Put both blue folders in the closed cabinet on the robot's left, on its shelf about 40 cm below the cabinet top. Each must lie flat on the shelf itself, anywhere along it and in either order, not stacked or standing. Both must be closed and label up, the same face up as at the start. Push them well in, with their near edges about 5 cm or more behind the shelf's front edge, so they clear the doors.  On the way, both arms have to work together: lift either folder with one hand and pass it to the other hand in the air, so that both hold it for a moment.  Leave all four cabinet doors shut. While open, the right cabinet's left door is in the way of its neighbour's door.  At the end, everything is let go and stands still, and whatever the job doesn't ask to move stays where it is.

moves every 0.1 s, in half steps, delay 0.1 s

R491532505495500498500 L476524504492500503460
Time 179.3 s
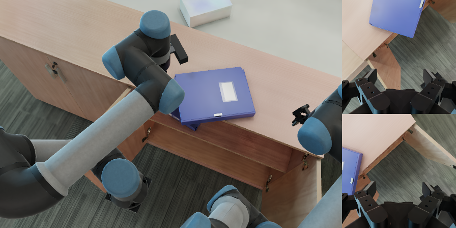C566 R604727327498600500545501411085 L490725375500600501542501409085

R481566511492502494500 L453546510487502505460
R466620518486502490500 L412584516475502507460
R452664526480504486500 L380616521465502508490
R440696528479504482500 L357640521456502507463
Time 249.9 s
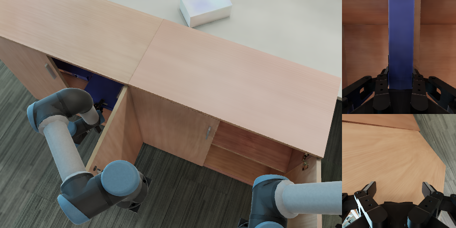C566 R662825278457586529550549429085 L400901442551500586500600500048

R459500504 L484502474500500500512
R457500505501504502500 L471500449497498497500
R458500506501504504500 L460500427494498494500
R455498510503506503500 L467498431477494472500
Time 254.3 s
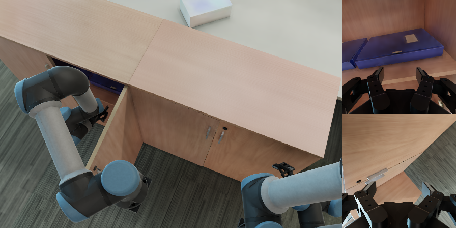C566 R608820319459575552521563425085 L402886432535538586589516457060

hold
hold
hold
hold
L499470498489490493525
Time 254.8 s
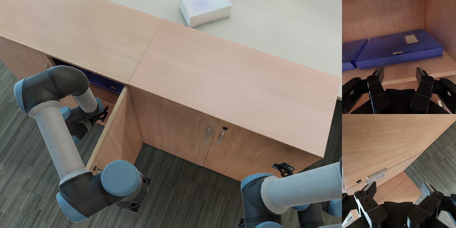C566 R608820319459575552521563425085 L402886432535538586589516457060

L498440494476480485525
L497386486456460477525
L496344478441444472525
L497314467435428472518
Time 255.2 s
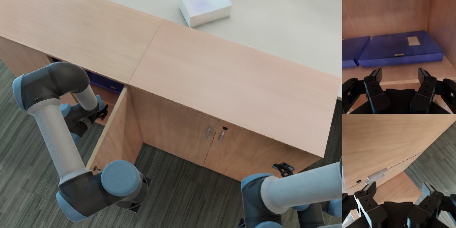C566 R608820319459575552521563425085 L402877431529546584593505465082

L499298456433416477500
L503292442438406488500
L505292430442400499500
L511292418453398510500
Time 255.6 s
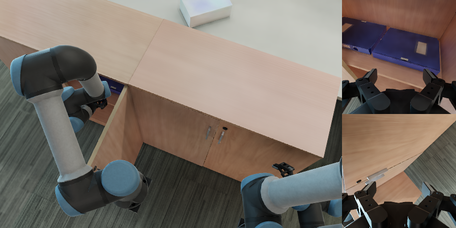C566 R608820319459575552521563425085 L402853427506567574600491500084

L516290407461398520500
L529290401471406525500
L540290397479414531500
L563296397487430530500
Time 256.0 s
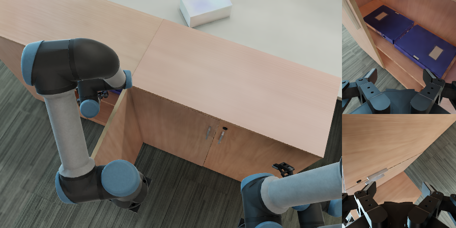C566 R608820319459575552521563425085 L405829416473577557591502541084

L580304397491442529500
L608326396492458524500
L628348395490470519500
L649392386481484511500
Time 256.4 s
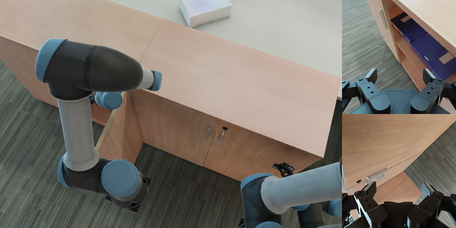C566 R608820319459575552521563425085 L416807404453576544578513561084

L662428375472492506500
L657480362463496503500
L651518351455496503500
L623566349453496504500
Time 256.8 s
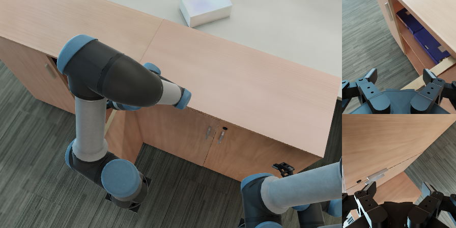C566 R608820319459575552521563425085 L436800389451581533576521561084

L597602347451496505500
L550622366460500506500
L513634385468506507500
L480604420479510505500
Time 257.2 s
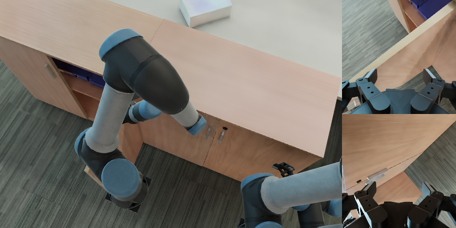C566 R608820319459575552521563425085 L447812372450585517575533557084

L459572449489512506500
L452540472493512505500
L451520488497510503500
L446510496499512504500
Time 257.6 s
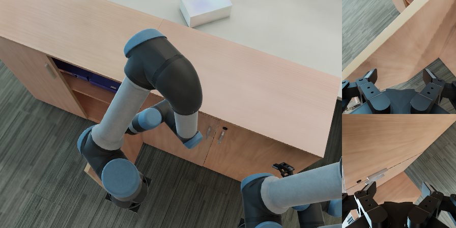C566 R608820319459575552521563425085 L442820366449585516577537551084

L441504502499512504500
L424502508499514504500
L407500514500518506500
L387500527502522506500
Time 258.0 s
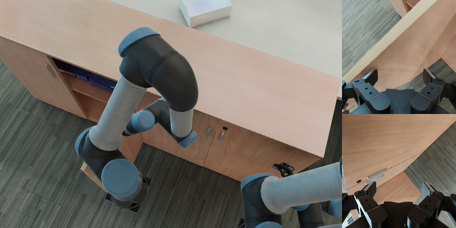C566 R608820319459575552521563425085 L435821367449584518580538547084

L371498537503524508500
L359498552503528508500
L353496565503528509500
L350496585503530509500
